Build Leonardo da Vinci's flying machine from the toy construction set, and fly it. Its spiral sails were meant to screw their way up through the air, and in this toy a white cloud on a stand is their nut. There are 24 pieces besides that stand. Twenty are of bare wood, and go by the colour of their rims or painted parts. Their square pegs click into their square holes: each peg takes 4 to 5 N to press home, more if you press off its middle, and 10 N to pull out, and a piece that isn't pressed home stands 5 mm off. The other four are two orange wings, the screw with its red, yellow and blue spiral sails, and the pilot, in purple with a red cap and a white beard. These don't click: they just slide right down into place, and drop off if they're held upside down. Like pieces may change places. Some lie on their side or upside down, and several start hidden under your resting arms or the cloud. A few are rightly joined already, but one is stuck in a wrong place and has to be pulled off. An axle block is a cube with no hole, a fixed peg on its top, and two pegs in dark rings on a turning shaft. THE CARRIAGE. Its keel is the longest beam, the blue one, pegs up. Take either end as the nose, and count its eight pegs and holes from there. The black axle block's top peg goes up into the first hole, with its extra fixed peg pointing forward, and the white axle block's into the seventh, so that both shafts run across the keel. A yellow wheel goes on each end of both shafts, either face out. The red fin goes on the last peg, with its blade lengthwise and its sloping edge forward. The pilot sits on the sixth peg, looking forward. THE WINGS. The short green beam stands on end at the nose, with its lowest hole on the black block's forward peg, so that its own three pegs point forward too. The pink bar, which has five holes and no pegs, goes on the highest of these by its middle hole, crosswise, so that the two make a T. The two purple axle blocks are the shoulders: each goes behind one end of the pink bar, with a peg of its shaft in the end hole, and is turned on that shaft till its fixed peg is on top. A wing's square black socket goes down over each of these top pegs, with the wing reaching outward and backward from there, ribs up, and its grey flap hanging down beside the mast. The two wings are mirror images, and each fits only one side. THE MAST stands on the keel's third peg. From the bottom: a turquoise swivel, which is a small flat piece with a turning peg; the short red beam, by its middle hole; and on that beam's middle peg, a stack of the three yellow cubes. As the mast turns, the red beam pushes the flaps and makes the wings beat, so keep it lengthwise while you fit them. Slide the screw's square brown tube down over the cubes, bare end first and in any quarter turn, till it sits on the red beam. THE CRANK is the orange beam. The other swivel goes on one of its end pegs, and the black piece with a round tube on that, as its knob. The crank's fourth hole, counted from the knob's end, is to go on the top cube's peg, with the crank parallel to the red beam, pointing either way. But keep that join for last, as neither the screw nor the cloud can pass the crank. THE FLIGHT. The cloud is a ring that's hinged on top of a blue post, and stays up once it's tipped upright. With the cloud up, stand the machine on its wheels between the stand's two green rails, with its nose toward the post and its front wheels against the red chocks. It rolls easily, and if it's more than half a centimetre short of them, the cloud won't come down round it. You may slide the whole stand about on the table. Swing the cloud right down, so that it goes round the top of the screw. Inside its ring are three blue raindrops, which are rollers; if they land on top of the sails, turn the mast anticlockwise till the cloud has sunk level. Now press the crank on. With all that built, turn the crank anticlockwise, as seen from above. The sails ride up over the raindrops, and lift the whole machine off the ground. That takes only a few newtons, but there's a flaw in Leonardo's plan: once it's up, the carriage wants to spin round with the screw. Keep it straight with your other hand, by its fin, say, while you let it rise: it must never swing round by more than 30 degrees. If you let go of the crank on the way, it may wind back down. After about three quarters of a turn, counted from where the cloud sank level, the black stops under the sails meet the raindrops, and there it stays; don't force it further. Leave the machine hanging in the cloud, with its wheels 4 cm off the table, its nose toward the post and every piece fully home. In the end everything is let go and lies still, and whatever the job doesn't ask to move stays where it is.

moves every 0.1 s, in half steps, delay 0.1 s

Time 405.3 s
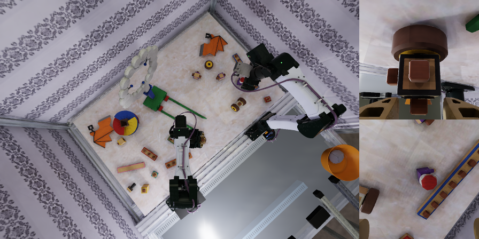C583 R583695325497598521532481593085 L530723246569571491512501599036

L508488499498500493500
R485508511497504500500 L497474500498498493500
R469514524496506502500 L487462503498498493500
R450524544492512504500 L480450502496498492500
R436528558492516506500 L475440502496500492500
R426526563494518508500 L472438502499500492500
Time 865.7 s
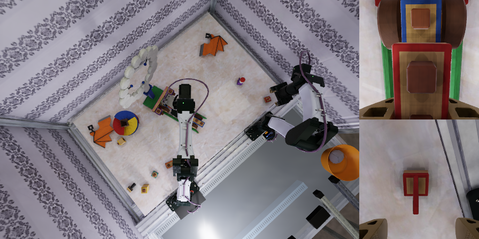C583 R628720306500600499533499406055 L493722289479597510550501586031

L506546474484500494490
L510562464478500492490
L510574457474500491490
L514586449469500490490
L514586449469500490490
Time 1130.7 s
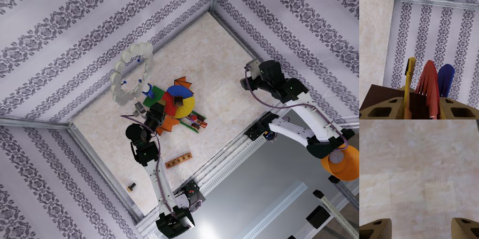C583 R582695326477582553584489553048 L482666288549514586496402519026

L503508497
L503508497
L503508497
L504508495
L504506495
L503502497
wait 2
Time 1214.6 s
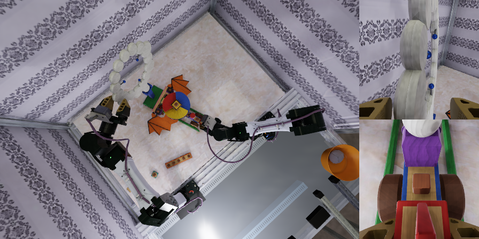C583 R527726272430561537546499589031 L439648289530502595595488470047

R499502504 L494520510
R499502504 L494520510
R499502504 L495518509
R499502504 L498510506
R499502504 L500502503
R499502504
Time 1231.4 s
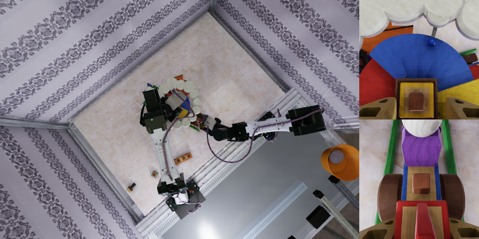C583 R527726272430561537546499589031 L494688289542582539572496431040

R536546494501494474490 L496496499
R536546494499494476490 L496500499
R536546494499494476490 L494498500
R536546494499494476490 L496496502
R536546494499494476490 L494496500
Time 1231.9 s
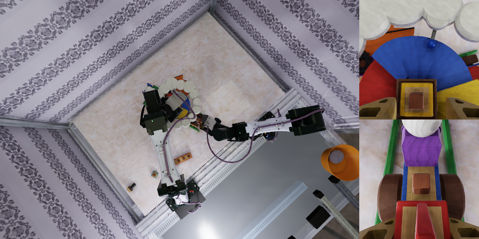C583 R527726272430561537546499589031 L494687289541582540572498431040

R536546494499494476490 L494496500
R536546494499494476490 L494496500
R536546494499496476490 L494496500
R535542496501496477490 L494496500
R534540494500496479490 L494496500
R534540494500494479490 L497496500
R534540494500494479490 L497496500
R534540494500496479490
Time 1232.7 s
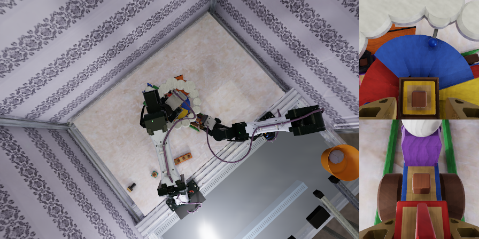C583 R527726272430561537546499589031 L493687289540582541573499431040

R534540494500494479490
R534540494500494479490
R534540494500496479490
R534540494500496479490 L500506503
R534540494500496479490 L503510505
R534540494500496479490 L503512505
R534540494500494479490 L505512507
R534540494500494479490 L504514508
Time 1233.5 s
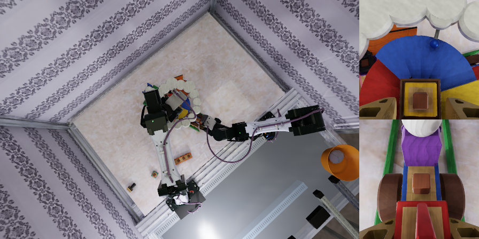C583 R527726272430561537546499589031 L494688290540582541573499431040

R534540494500496479490 L502512507
R534540494500496479490 L500512506
R534540494500494479490 L500510503
R534540494500494479490 L500510503
R534540494500496479490 L502510501
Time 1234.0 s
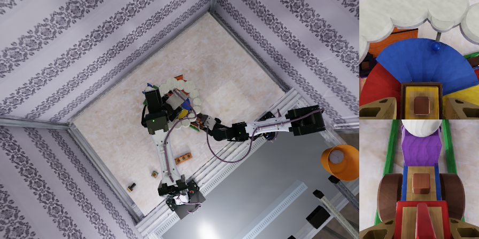C583 R527726272430561537546499589031 L494688291540582542573500431040

R534540494500494479490 L502510501
R534540494500494479490 L500508500
R534540494500494479490 L500508500
R534540494500494479490 L500508500
R534540494500494479490 L499508502
R534540494500494479490 L499508502
R534540494500494479490 L500508500
R534540494500494479490 L500508500
R534540494500496479490 L499508502
R534540494500494479490 L499508502
R534540494500496479490 L499508502
R534540494500496479490 L499508502
R534540494500494479490 L499508502
R534540494500496479490 L499508502
R534540494500494479490 L499506502
R534540494500494479490 L500506500
R534540494500494479490 L500506500
R534540494500496479490 L500508500
R534540494500496479490 L499506502
R534540494500496479490 L499506502
R534540494501494477490 L499506502
R534540494500496479490 L499506502
R534540494500494479490 L500506500497500500460
R534540494500496479490 L500506500497500500460
R534540494500494479490 L499506502497500500483
R534540494501494477490 L500506500497500500489
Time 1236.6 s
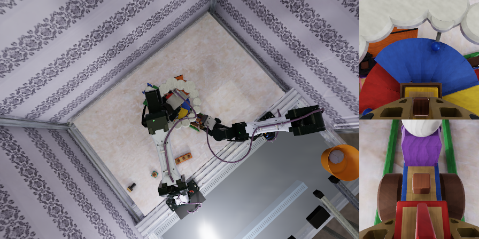C583 R527726272430561537546499589031 L494688291539582542573500431012

R534540494500496479490 L500506500497500500489
R534540494500496479490 L500506500497500500489
R534540494500496479490 L500506500
R534540494500494479490 L500506500
R534540494500494479490 L500506500
R534540494500494479490 L500506500
R534540494500496479490 L500506500
R534540494500496479490 L500506500
R534540494500494479490 L500506500
R534540494500494479490 L500506500
R534540494500494479490 L500506500
R534540494501494477490 L500506500
R534540494500494479490 L500506500
R534540494500494479490 L500506500
R534540494500494479490 L500506500
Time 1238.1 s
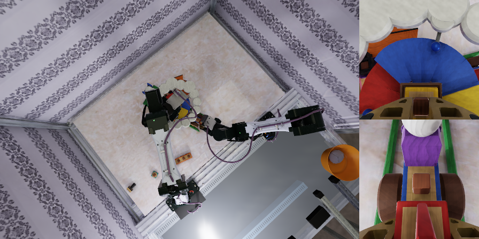C583 R527726272430561537546499589031 L494688291539582541573500431012

R534540494500496479490 L500506500
R534540494500494479490 L500504500
R534540494500494479490 L500506500
R534540494501494477490 L500504500
R534540494500494479490 L500504500
R534540494500496479490 L500504500
R534540494500494479490 L500504500
R534540494500494479490 L500504500
R534540494500494479490 L500504500
R534540494500494479490 L500504500
R534540494500494479490 L500504500
R534540494500496479490 L500504500
R534540494500494479490 L499504502498484499490
R534540494501494477490 L499504502498470499490
R534540494501494477490 L497504500498458499490
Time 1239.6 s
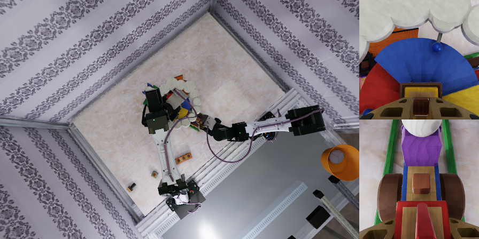C583 R527726272430561537546499589031 L494688291538582543576499435012

R534540494501494477490 L497504500500450500490
R534538494501494477490 L497504500500446500490
R534540494501494477490 L496504502500446497490
R534540494501494477490 L496504502500444497490
R534540494501494477490 L494504500500444497490
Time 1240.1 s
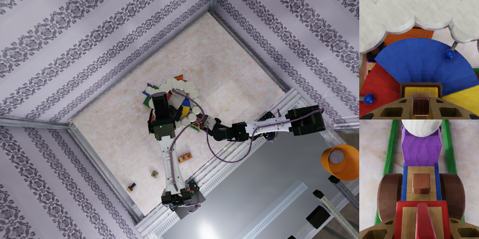C583 R527726272430561537546499589031 L494688291525582551590500457012

R534540494501494477490 L496504499501444498490
R532540496501494477490 L496504499503444497490
R534540494501494477490 L496504499503444497490
R532540496502494478490 L493504499501444496490
R532540496502494478490 L496504499503460497490
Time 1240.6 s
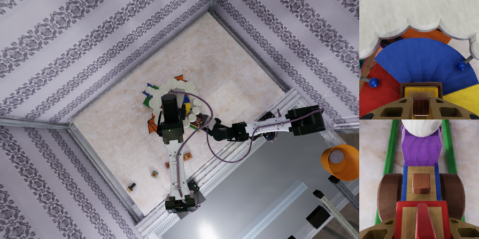C583 R527726272430561537546499589031 L494688292507583556599500487012

R532540496502494478490 L496504499503474497490
R534538494501494477490 L497504497503486497490
R534540494501494477490 L497504497503492497490
R534540494501494477490 L500504497504494498490
R532538496502494478490 L500504497
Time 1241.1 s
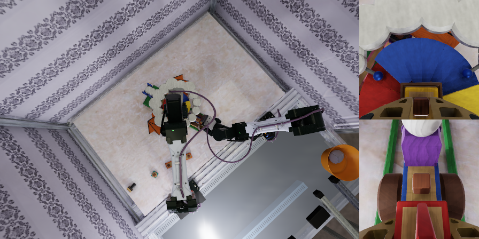C583 R527726272430561537546499589031 L493688292501583556600499500012

R532540496502494478490 L500504497
R534540497502494478490 L501504498
R534540494501494477490 L501504498
R527532496501496483490 L501502498
R521526497502496486490 L501502498501498498490
R517520499502498488490
R514516499501498490490
R510512498501498493490 L500500500500500500490
R506506500500498497490
R503504500501500498490
R503502500
R503504500
R503504500
R503504500
R503504500
hold
R503504500
R503504500
R503504500
R503504500
R503504500
R503502500501500498520 L500500500500500500540
R503504500501500498520 L500500500500500500540
R503504500501500498518 L500498500500500500540
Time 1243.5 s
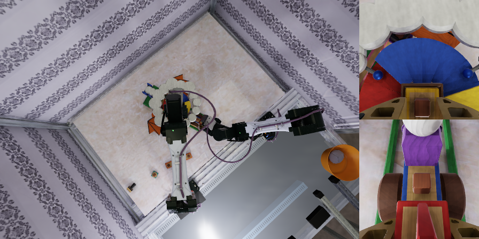C583 R527728271430563534544500590041 L493689292501583556600499501037

R500488516505508504500 L499490502504500501515
R498478522506512508500 L499484502506500500509
R497476526507514511500 L499484502
R495474527508516512500 L500484503
R495474527508516512500 L499484502
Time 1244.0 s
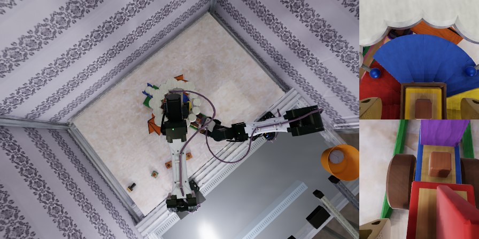C583 R528730268432567529540500592050 L493690291501584554600499501065

R495474527508516512500 L499484502
R507460519508516512500 L495466496
R522448511508516512500 L492450491
R544428500508512512500 L484426469502504507500
R558408496508512512500 L478406448501510511500
R551418511510508506500 L472418424497516516500
R538438529514506499500 L463432404493520520500
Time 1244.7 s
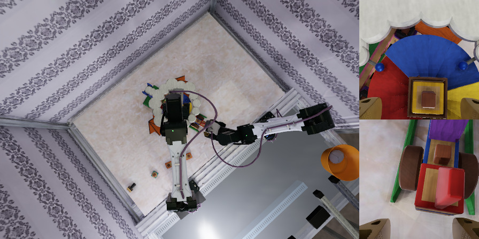C583 R535723262431568523532500595050 L493685287501586550600501498065

R527460546519504490500 L458438394493520520500
R519460542520498488500 L461454391493522520500
R514448543519494493500 L462476390489524519500
R512444542519492495500 L462492393487524518500
R512444542517490496500 L461498397487524518500
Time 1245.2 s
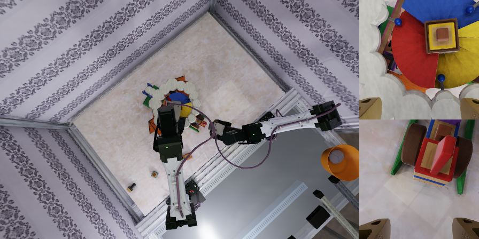C583 R542722263439577520521492597050 L487681272498590544599508488065

R514448543518488494500 L464500397490524518500
R512448544516488493500 L466498398490522518500
R514450546516486493500 L466502401491522516500
R515450547515486492500 L464506402491522516500
R517452548515484492500 L466512404490522515500
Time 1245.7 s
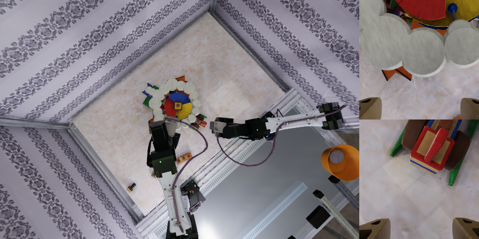C583 R546719265447584513504487599050 L481685254496594534596513476065

R519454549514484493500 L468516405488520514500
R522456552512482492500 L469518406490520512500
R523456553511480493500 L469520406488518511500
R523456556508478494500 L469522406488518511500
R525458557505476497500 L471526407488518508500
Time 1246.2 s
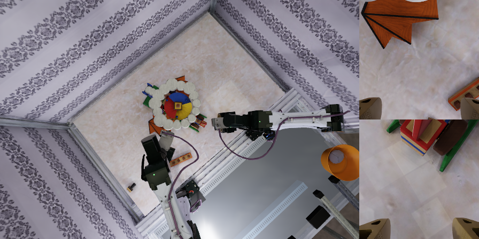C583 R551717271456590504487489599050 L474692238494597525593514467065

R528462557504476495500 L472530409488516508500
R531464560502474501500 L474532413489516507500
R534468560499472504500 L475534414489516507500
R537472562495472506500 L476536417491514505500
R533474551497476510500 L475540421491514505500
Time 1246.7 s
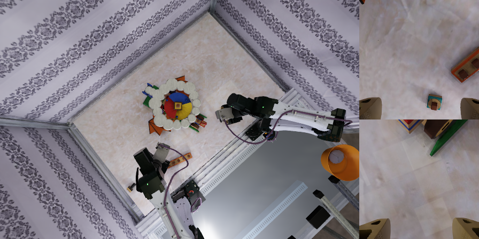C583 R557713280460591490472498596050 L469701222494599514592511461065

R526478543498478512500 L475542424492512504500
R526480535501480514500 L475544430492512504500
R518482528504488511500 L474546434495512503500
R512484523508494506500 L476548438496514502500
R507486516509498502500 L477548444497512503500
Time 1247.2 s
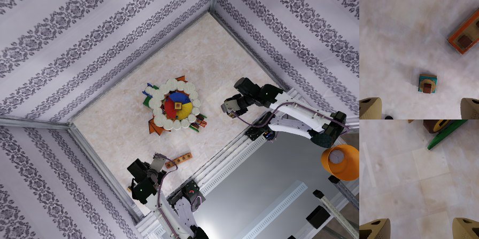C583 R561711285454586476459503591050 L464713206499600504591503459065

R506488521511504499500 L482530462499512504500
R506488524511508499500 L485528472502514504500
R508488525513508497500 L487528476500512503500
R507488526513510497500 L490534471500510500500
R507488526513510497500 L495530475498510499500
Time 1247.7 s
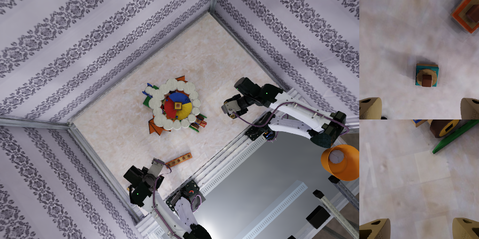C583 R561711284454585475456503590050 L461719200499600502590501456065

R507488526513510497500 L495524481500508500500
R507488526513510497500 L497520485500508500500
R507488526513510497500 L499520486500508500500
R507488526513510497500 L500522484500506500500
R507488526513510497500 L500522484500506500500
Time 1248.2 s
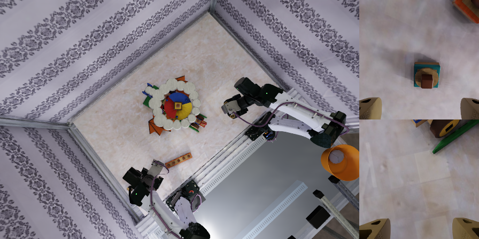C583 R561711285454585475456503590050 L460723198501600501589500454065

R508492525511510496500 L500522484
R509496521509508495500 L500516487
R510498513508506496500 L502510488
R508498509507506498500 L503506490
R508498509507506498500 L505504488
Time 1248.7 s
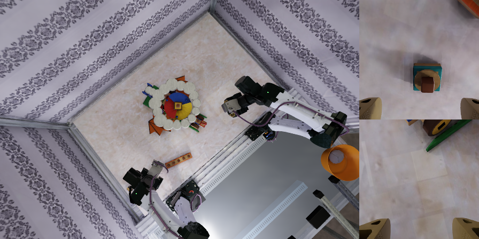C583 R561710287454586478458501591050 L459726197501600501588500453065

R506498508505506497500 L505504488
R506500508504504498500 L506504487
R506500508504504498500 L506504487
R506500508504504498500 L505504488
R505500507504504498500 L506504490
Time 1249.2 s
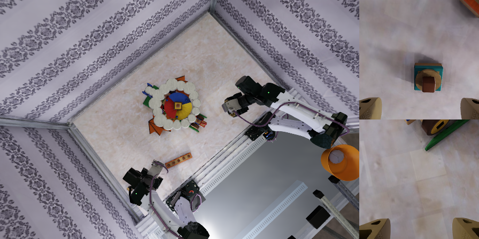C583 R561710287454586479458500591050 L459726197500600501588500453065

R505500507504504498500 L506504490
R505500507504504498500 L506504490
R505500507504504498500 L506504490
R505500507504504498500 L506504490
R505500507 L505502491
R503500505 L502500494
L500496497
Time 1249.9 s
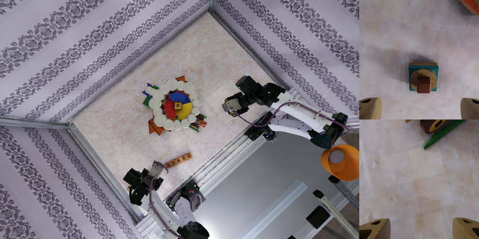C583 R562710287454586480459499591050 L460727196502600500588499452065

L498496499
L500494500
L500494500
L499494502
L500496500
L500496500
L499496502
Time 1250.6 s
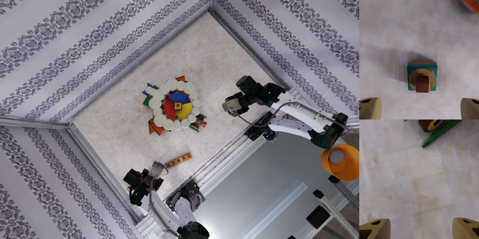C583 R562710288454587481459499591050 L460727196502600500588499452065

L499494502
L499494502
L499494502
L502512501500502503500
L503526503499502504500
L505532504
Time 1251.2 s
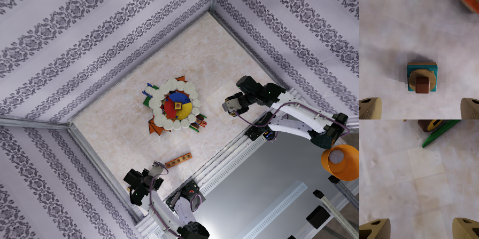C583 R562710288454587481460499592050 L460728196502600500588499452065

L500530506
L495526509
L496526507
L498526506
L499520504
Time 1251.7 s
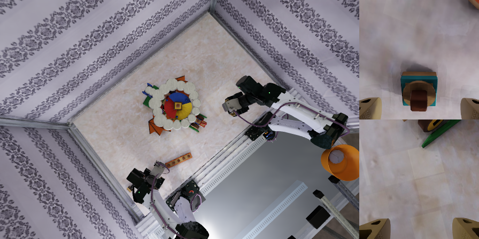C583 R562710288454587481460499592050 L461733195500600500587500451065

L500518506
L500520506
L502524504
L502520504
L502512504
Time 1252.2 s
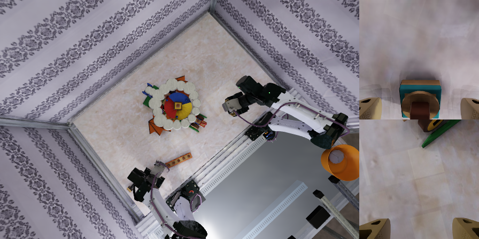C583 R562710288454587481460499592050 L460736196499600500587501451065

L502506504
L503506503
L503506503
L503506503
L506506502
L506506502
L506506502
L506506502
L504506501
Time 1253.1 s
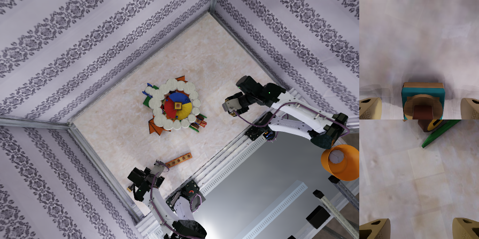C583 R562710288454587481460499592050 L460736196499600501587501451065

L504506501
L503504500
hold
hold
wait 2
L503502500497498500460
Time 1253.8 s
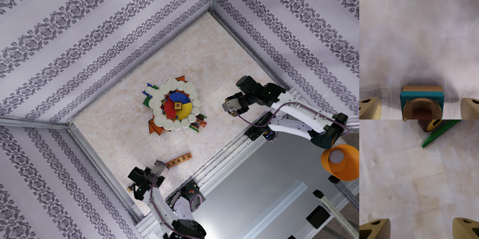C583 R562710288454587481460499592050 L460737196499600500587501451065

L501502498497498500460
L500500500498498499460
L498500499500498500470
L498500499500500500470
L498500499500500500470
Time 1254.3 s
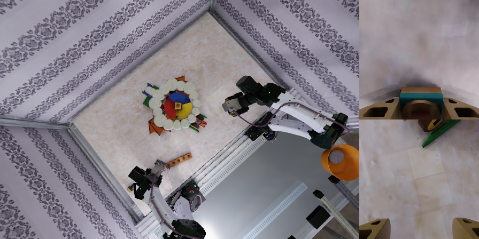C583 R562710288454587481460499592050 L461737196499600499587500451031

L498482499
L498464499
L522438511500504497490
L542414525504510495490
L561412536505518494490
L575424535503522490490
L581442528502522486490
